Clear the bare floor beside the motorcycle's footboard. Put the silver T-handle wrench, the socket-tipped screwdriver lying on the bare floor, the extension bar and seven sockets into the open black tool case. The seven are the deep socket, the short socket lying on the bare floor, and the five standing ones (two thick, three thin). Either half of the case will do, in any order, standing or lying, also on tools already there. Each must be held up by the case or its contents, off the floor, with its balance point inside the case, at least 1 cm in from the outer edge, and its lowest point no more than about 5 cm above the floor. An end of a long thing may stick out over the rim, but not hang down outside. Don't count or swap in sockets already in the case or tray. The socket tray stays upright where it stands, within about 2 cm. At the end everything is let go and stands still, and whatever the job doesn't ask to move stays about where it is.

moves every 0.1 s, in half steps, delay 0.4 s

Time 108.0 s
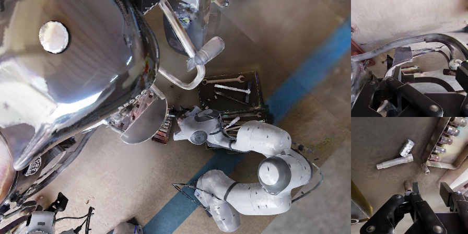C584 R504842295474585547404475490041e593714226 L380763193476588540415500448089e470719073

R492496509
R493498508
R493498508
R493498508
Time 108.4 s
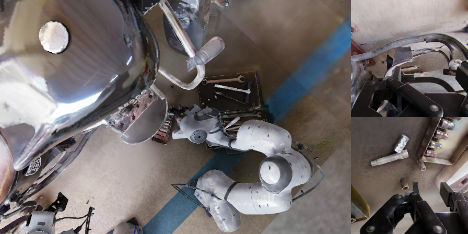C584 R502841297472584547404473491041e594715227 L380763193476588540415500448089e470719073

R495498506
R495498506
R495498504
R495500504
R495500504
R495500504
R498500504
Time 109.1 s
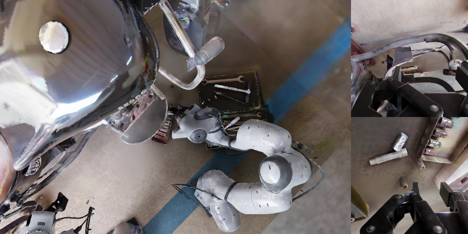C584 R501841298472583547404473491041e594715227 L380763193476588540415500448089e470719073

R498500504
hold
hold
hold
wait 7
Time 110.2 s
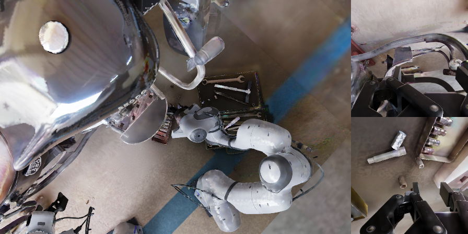C584 R501840298472583547404472491041e594716228 L380763193476588540415500448089e470719073

R497522502
R496540505
R495540506
R490542510
R490538513
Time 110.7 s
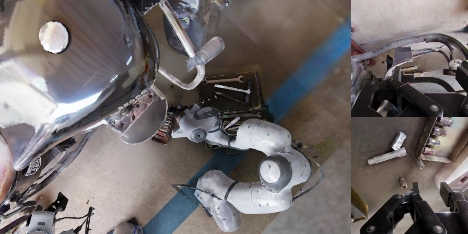C584 R501841298472584547404472492041e594716228 L380763193476588540415500448089e470719073

R491530512
R491526512
R493524511
R495522509
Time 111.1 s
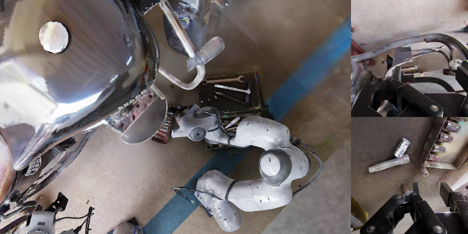C584 R501847298472584546404473492041e595720232 L380763193476588540415500448089e470719073

R496516508
R496514508
R496516508
R496518508
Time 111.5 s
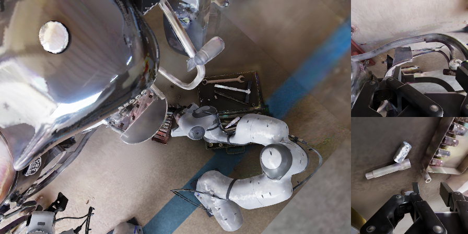C584 R500851299471584545404472491041e597725236 L380763193476588540415500448089e470719073

R496516508
R496512508
R498506507
R498504504
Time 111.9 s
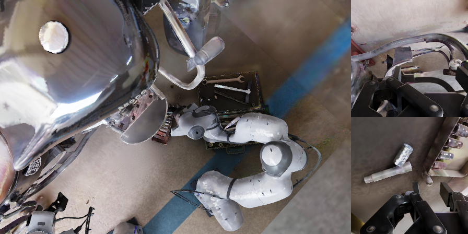C584 R500853300471584545404472491041e598728238 L380763193476588540415500448089e470719073

hold
hold
hold
hold
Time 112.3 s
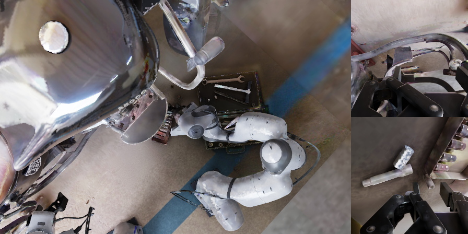C584 R499855301471584545404472491041e598730239 L380763193476588540415500448089e470719073

hold
hold
hold
hold
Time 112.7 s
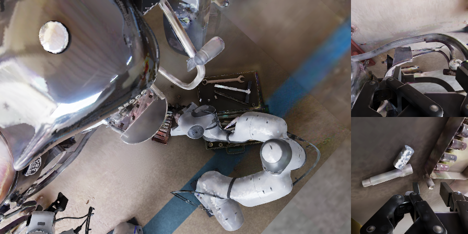C584 R499855301471584546404472491041e598730239 L380763193476588540415500448089e470719073

hold
R500498497502500499460
R500498497502500499460
R500498497500500500462
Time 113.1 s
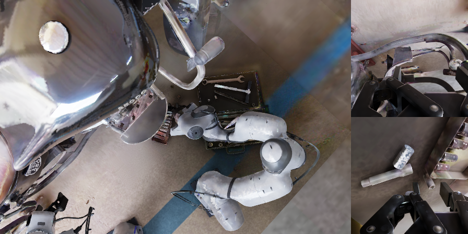C584 R499855301471583547404472491041e598730239 L380763193476588540415500448089e470719073

R500498497500500500472
R500498497500500500482
R499498496500500500489
R499498496500500500489
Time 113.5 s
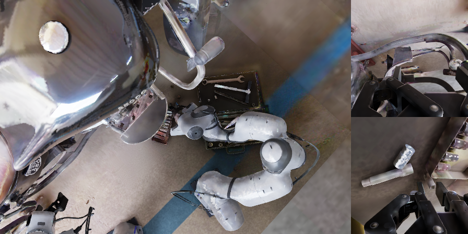C584 R499855301472583547404472491023e598730239 L380763193476588540415500448089e470719073

R500498497500500500489
R500498497
R500498497
R500498497
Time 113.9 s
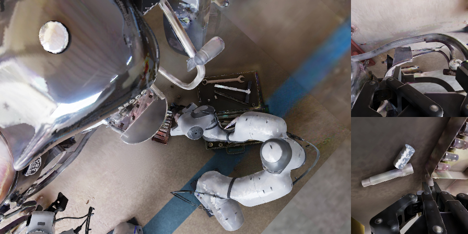C584 R499855301472583547404472491010e598730239 L380763193476588540415500448089e470719073

R500498497
R500498497
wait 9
R506464495
R510430487
R525408483
R544404479499496493490
R573426484500490487490
R594448491501486482490
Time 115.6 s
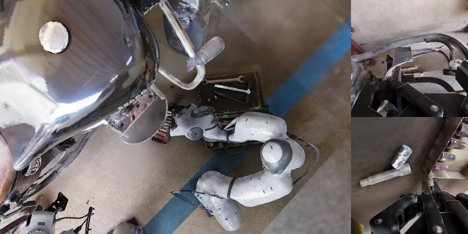C584 R499853301471583548405471492010e599729238 L380763193476588540415500448089e470719073

R588470495501486482490
R584480504499486483490
R576486507501484484490
R583488512501484484490
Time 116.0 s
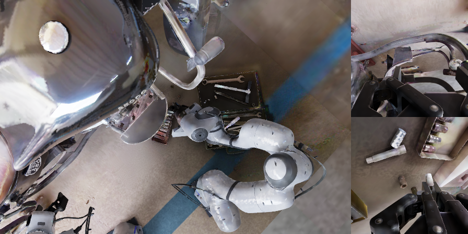C584 R503841300470582549405471491010e598719228 L380763193476588540415500448089e470719073

R595490518502482483490
R594490521502484486490
R599486527503482485490
R599482530505482486490
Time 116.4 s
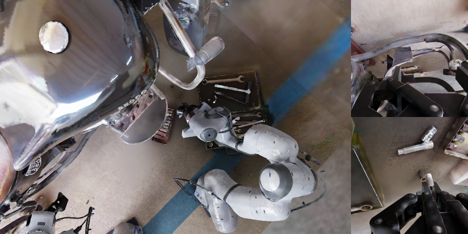C584 R515839299474584548403478486010e593711219 L380763193476588540415500448089e470719073

R601482533506480485490
R576480530504484489490
R578480528504482489490
R583480529506482488490
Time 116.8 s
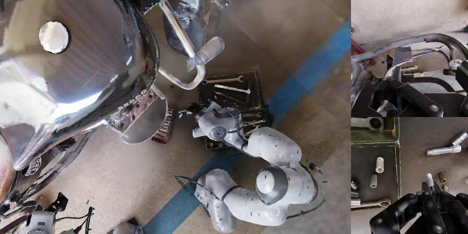C584 R528840300478586546403486481010e590707216 L380763193476588540415500448089e470719073

R590482531506480485490
R568480529506482488490
R558490529505484491490
R546496527505486494490
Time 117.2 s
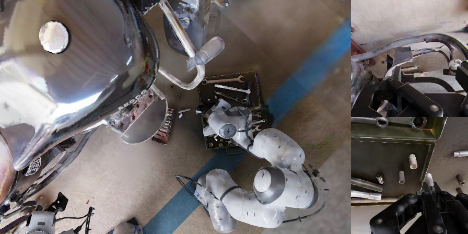C584 R540840302481587546403491476010e588705214 L380763193476588540415500448089e470719073

R545500526505486494490
R540502525505486496490
R526506523504488499490
R512510521504488502490
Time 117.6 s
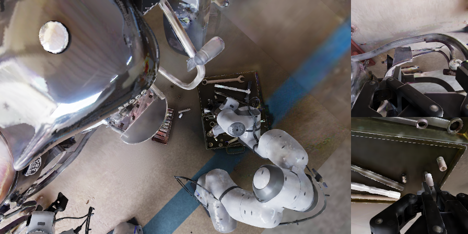C584 R551841303484587546404497472010e588705214 L380763193476588540415500448089e470719073

R500512520504490505490
R500516520502490503490
R502518522502492503490
R504520522503492500490
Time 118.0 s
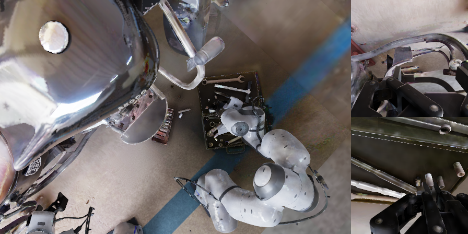C584 R558842304486588546405501470010e589706215 L380763193476588540415500448089e470719073

R504520522503492500490
R504514522503494500490
R504510522503494500490
R504506522503494500490
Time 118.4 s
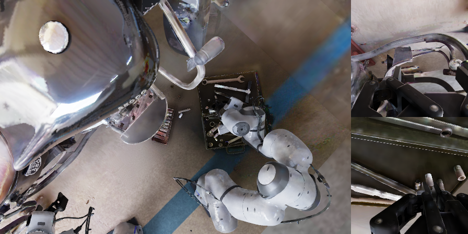C584 R557844304484587546405499468010e592708215 L380763193476588540415500448089e470719073

R506502521504492499490
R505502519504492499490
R505502519504494499490
R505500519503494500519
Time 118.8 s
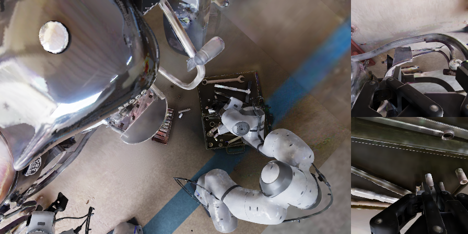C584 R557846304484587546405499468010e594710216 L380763193476588540415500448089e470719073

R505500519503494500519
R505498519503494500519
R505500519503494500510
R505500519503494500500
